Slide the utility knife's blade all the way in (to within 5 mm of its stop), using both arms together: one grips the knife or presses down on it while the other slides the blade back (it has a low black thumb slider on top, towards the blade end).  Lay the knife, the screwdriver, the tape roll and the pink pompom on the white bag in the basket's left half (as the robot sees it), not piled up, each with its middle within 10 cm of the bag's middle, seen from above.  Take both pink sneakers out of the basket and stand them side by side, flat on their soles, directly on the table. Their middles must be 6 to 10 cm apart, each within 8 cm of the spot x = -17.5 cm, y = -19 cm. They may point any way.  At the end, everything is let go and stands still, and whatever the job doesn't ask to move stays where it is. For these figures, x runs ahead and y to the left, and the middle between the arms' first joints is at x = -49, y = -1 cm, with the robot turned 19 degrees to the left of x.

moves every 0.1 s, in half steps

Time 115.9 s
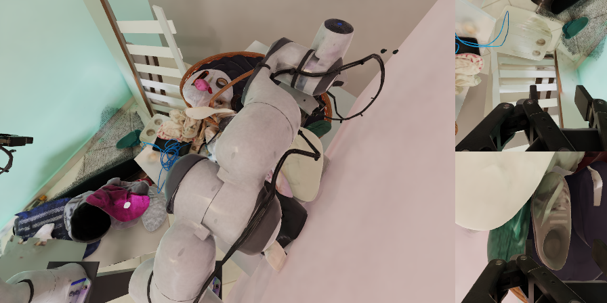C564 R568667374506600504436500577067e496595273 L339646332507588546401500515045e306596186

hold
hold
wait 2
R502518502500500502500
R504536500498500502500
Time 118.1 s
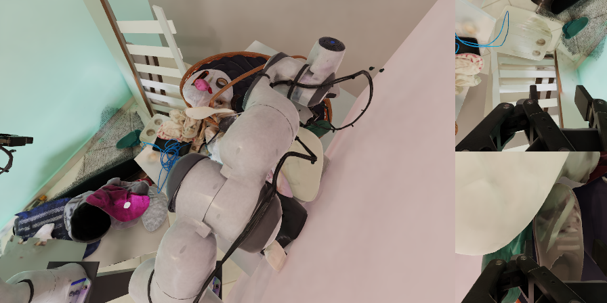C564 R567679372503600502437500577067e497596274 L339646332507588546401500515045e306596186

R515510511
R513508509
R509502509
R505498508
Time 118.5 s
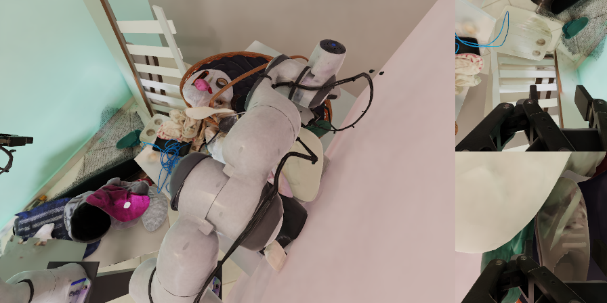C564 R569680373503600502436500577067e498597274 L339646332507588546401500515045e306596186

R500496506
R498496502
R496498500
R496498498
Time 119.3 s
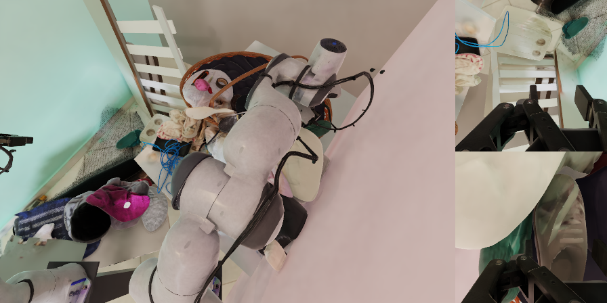C564 R569680374503600503436500577067e498598275 L339646332507588546401500515045e306596186

hold
hold
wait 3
R500498498500500500460
R500498498500500500460
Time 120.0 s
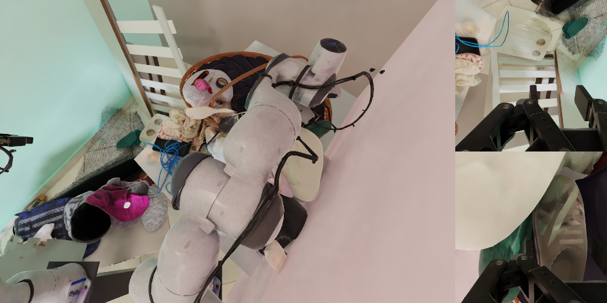C564 R569680374503600503436500577057e498598275 L339646332507588546401500515045e306596186

R500498498500500500460
R500498500500500500460
R498500500500498500460
R498500500500500500460
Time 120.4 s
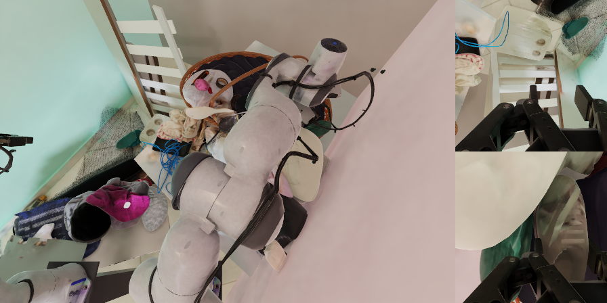C564 R569680373503600502436500577047e498598275 L339646332507588546401500515045e306596186

R498500500500500500460
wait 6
R500480498
R500458498
R496424496
R494396494
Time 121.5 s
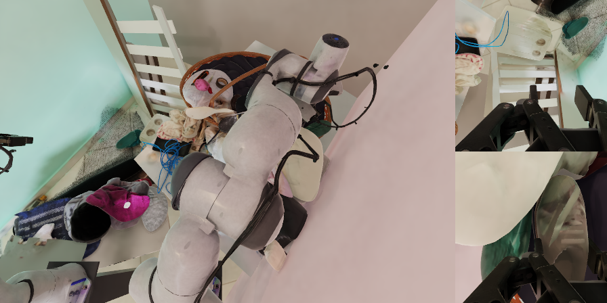C564 R568675374502600502436500577047e498597274 L339646332507588546401500515045e306596186

R487370489504500494490
R481356483509500489490
R464366475509498487490
R447380464507496487490
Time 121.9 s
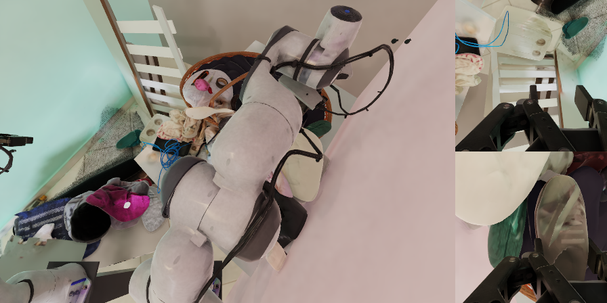C564 R565655374505600508435497576047e495592269 L339646332507588546401500515045e306596186

R416420450497482492490
R395454440488466495490
R366486430480452496490
R350502426478442496490
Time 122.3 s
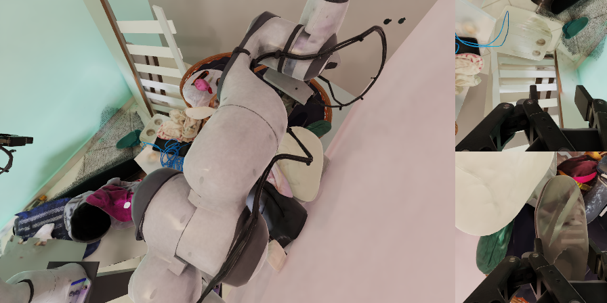C564 R548647369502600505423498563047e487585261 L339646332507588546401500515045e306596186

R339510420476438496490
R335510415476434496490
R340516406476432496490
R348522400478432496490
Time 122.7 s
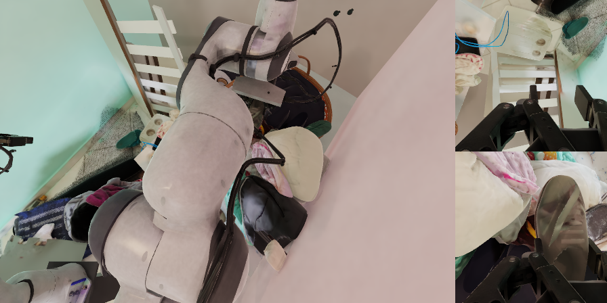C564 R521649360499600494406501534047e479580252 L339646332507588546401500515045e306596186

R359536391478432496490
R368546384478430496490
R382560377478430496490
R392570372478430496490
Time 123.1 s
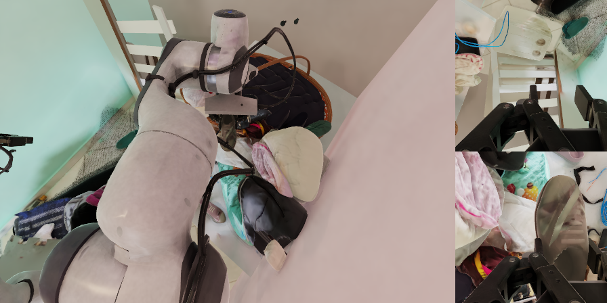C564 R498656346500598482400500498047e472577243 L339646332507588546401500515045e306596186

R403582365480430496490
R413590362482430495490
R423596364484432495490
R427598365486432495490
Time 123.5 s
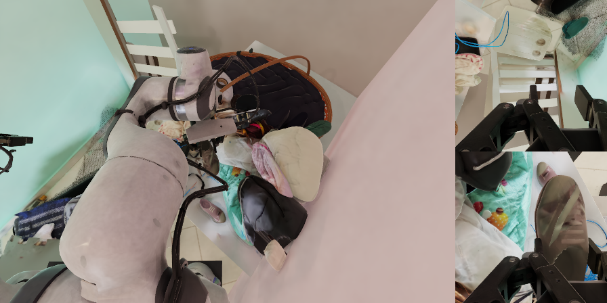C564 R480670328505596471407494464047e467575233 L339646332507588546401500515045e306596186

R429600367486432497490
R429600369486430497490
R438606374488430497490
R446612380488428499490
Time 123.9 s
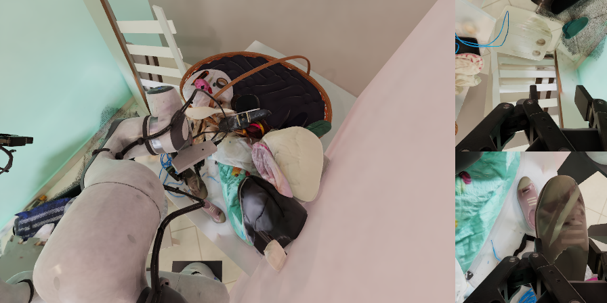C564 R466686309514592464424486436047e465575226 L339646332507588546401500515045e306596186

R466628394498448496490
R481640407510468495490
R500644424516484495490
R513640433518492495490
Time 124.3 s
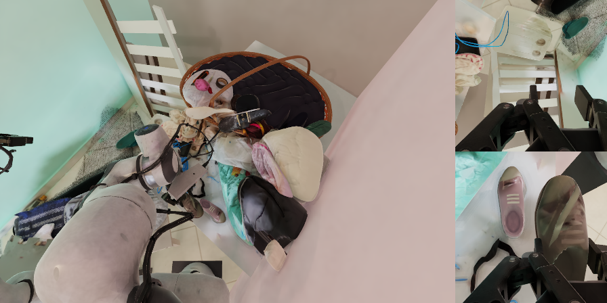C564 R460708296518593467436486424047e464575224 L339646332507588546401500515045e306596186

R518624446516496495490
R519614458513498493490
R520602470509500493490
R518598478506500494490
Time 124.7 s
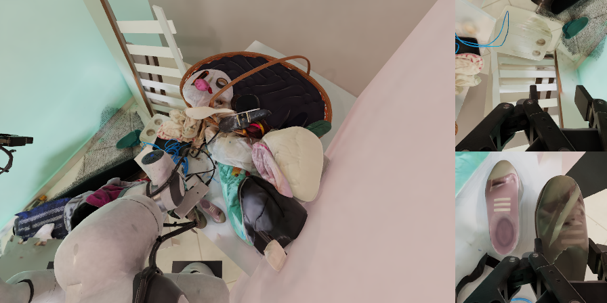C564 R462724289520594473437491423047e463575228 L339646332507588546401500515045e306596186

R519582486
R519570490
R514552497
R512540499
